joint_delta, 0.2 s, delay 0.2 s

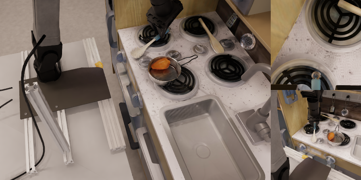R joints 9 105 66 -28 -6 -15, 369 64 99, 37 17 -91, 41 -91 0, 11. Camera 101 -533 675, 17 56 -81, 96 -29 0

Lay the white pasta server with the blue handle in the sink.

R479455540409497492489
